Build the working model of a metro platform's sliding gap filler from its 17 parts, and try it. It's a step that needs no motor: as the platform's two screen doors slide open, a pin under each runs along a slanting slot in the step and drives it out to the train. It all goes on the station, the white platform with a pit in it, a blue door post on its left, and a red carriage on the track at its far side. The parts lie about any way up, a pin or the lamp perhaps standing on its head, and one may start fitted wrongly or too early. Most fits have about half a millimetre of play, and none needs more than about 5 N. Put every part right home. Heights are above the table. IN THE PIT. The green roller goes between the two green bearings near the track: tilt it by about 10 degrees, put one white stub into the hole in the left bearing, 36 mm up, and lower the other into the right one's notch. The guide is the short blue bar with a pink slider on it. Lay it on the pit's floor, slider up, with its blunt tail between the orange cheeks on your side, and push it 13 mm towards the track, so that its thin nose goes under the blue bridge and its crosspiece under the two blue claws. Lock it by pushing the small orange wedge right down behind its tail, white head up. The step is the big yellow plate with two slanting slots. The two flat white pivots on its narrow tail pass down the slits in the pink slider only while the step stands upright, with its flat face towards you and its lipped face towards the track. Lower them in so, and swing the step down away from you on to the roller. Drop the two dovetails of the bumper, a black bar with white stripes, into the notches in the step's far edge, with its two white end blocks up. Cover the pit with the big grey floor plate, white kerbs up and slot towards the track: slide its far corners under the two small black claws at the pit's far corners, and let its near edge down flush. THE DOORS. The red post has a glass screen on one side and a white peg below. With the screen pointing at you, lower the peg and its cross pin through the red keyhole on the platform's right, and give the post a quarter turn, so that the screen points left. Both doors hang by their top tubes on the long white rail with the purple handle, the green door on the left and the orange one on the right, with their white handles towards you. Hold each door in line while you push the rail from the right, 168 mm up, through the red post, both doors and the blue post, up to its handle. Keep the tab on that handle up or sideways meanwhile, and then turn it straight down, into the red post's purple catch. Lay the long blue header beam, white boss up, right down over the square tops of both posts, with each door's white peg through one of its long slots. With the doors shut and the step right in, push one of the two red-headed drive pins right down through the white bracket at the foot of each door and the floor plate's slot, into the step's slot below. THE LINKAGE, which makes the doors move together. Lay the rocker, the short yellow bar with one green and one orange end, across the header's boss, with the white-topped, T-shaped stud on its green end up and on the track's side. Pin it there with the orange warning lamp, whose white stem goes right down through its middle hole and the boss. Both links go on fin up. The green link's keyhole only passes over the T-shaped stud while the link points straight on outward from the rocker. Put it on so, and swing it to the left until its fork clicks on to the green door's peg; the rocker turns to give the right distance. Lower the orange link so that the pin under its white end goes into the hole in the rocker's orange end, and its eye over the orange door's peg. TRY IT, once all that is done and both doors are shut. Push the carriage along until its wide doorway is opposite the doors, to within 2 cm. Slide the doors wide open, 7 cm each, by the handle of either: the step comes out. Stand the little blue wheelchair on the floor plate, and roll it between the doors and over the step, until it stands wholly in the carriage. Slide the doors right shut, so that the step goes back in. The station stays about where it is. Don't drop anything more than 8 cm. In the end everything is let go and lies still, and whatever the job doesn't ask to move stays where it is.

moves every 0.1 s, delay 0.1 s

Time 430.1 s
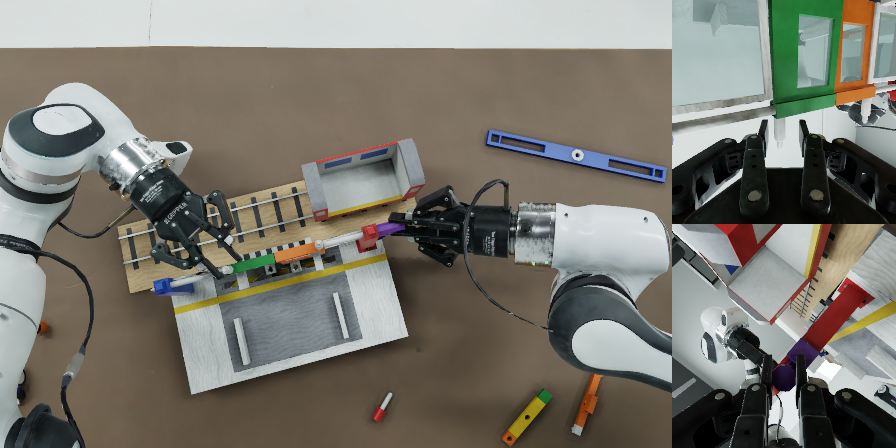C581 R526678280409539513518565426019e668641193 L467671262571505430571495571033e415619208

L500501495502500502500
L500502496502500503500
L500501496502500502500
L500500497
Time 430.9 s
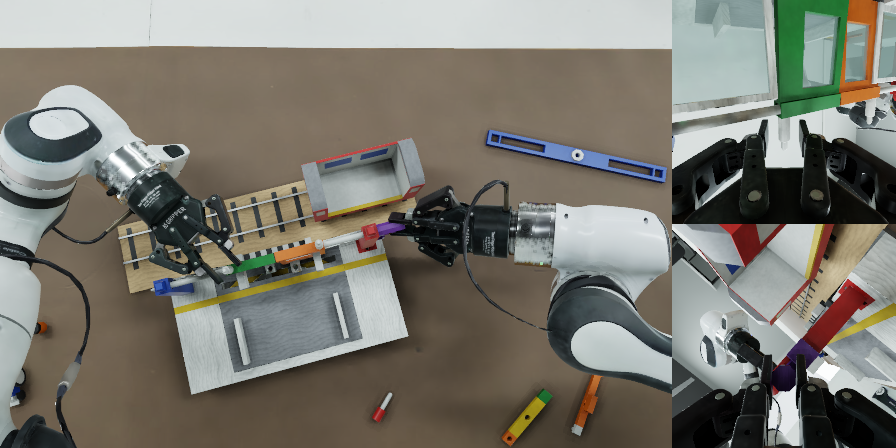C581 R526678281409539513518566427019e668641193 L467670261571508430570495571033e415616206

hold
hold
hold
L500500501500501500466
L500500501500501500466
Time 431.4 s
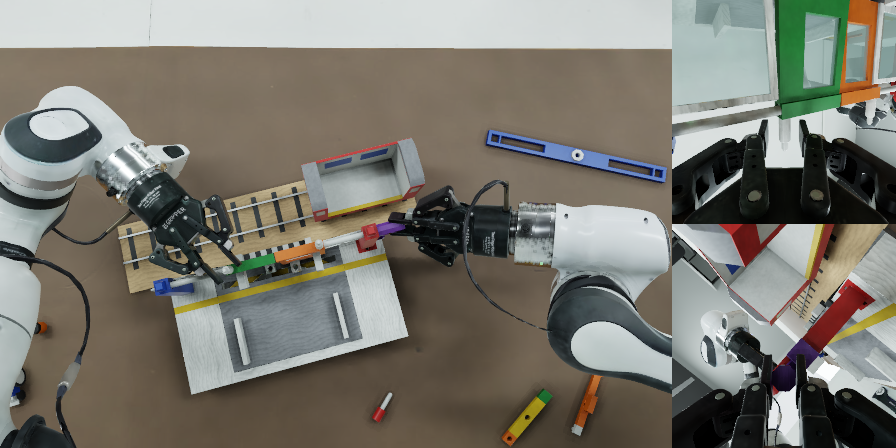C581 R526678281409539513518566427019e668641193 L467671261571508430570495571033e415616206

L500500501500501500467
L500500501500501500484
L500500501500501500488
L500500501500501500488
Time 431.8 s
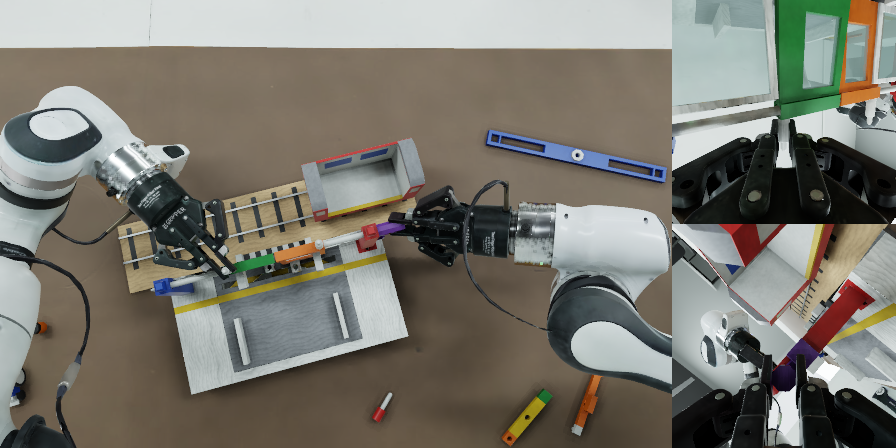C581 R526678281409539513518566427019e668641193 L467671261571508430570495571012e415616206

L500500501500501500487
L500500501
L500500501
L500500501
L500501501
L499501501
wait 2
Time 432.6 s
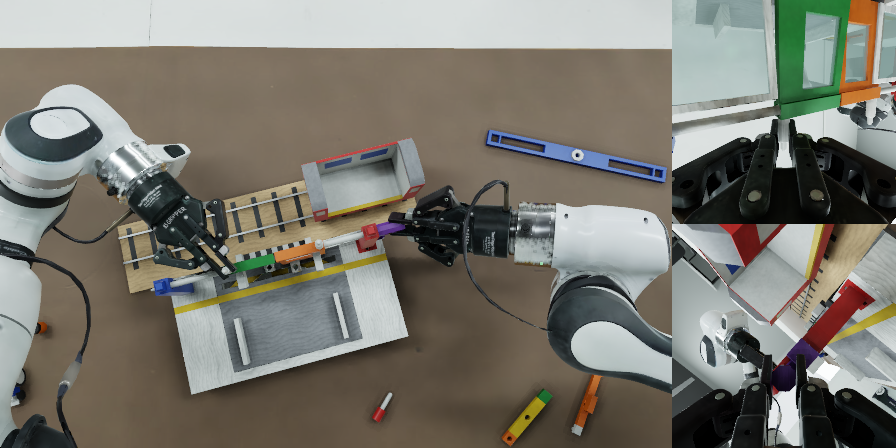C581 R526678281409539513518566427019e668641193 L467671261571508430571495570012e416616206

hold
hold
hold
hold
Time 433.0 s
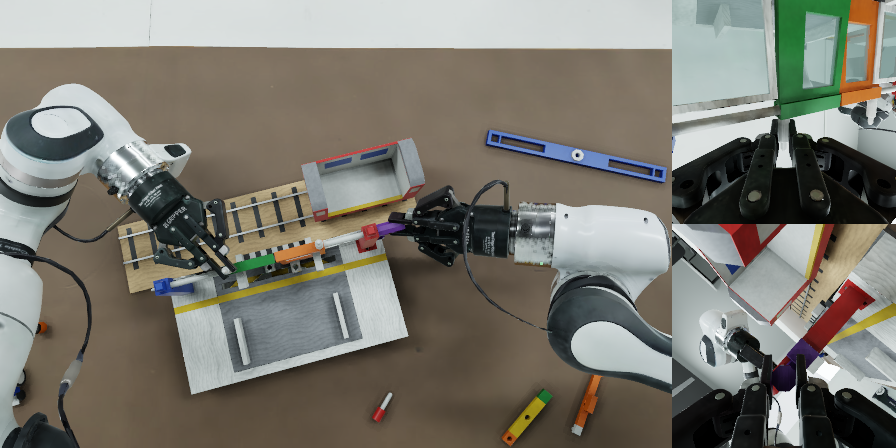C581 R526678281409539513518566427019e668642193 L467671261570508429571495570012e415617207

L499500502497499499490
L499500502494499499490
L499500503492499498490
L499500503490499498490
L499500503489499497490
L499500503489499497490
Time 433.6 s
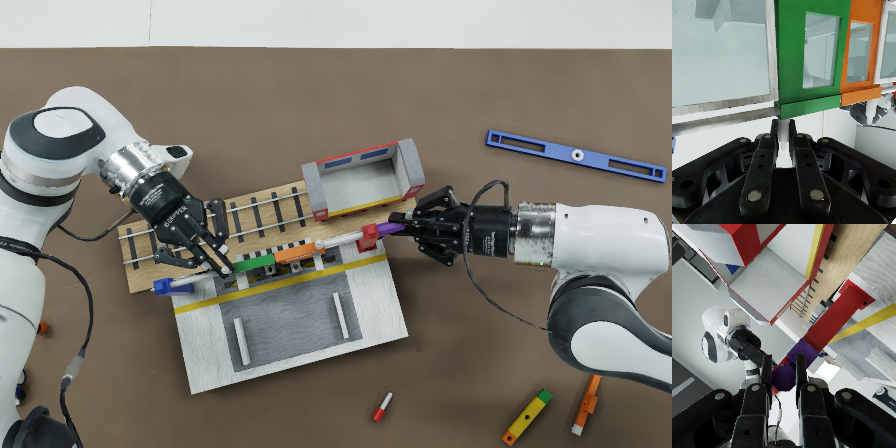C581 R526678281409539513518566427019e668642193 L467671261570503429571497570012e415619208

L499500503491499498490
L498500502492500498490
L496500501495500499490
L494500500497499500490
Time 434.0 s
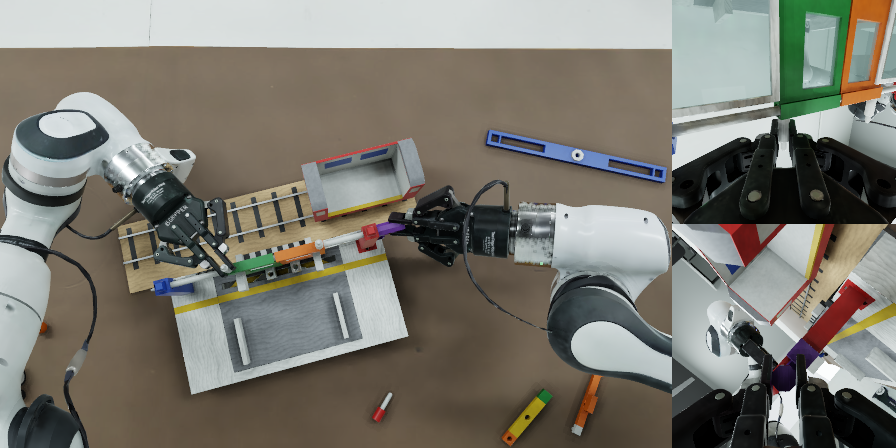C581 R526678281409539513518566427019e668642193 L466670261570496429571501570012e414622210

L492500499
L490500499
L490501498500499501490
L490501498502499501490
L491501498503499502490
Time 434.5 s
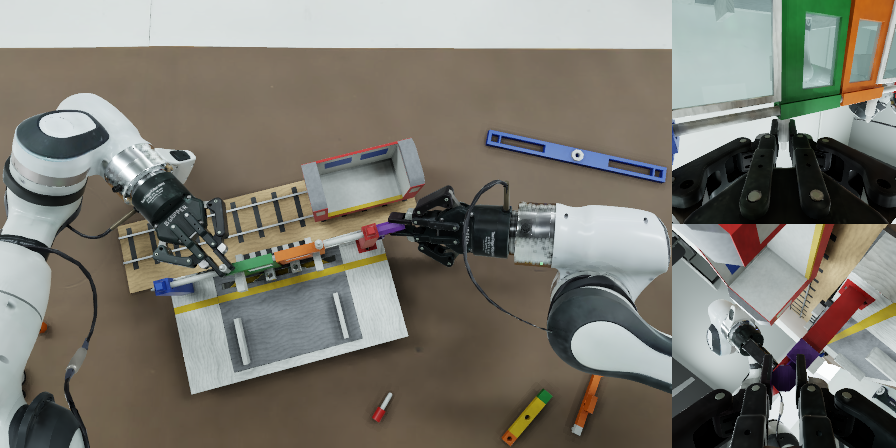C581 R526678281409539513518566427019e668642194 L466670261570495429571501570012e413622210

L492501498504499502490
L492501498504499502490
L492501498504499502490
L492501498504499502490
L493501498504498502490
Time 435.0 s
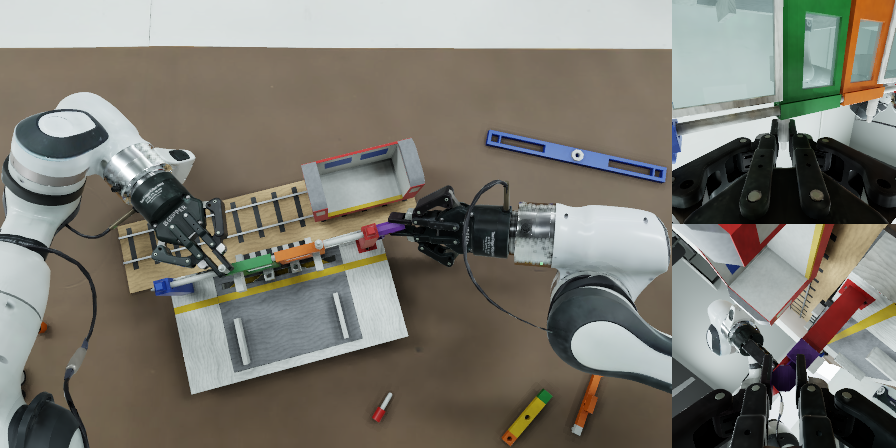C581 R526678281409539513518566427019e668642194 L465670261570496428572501570012e413622210

L494501499503498502490
L497501500502498501490
hold
hold
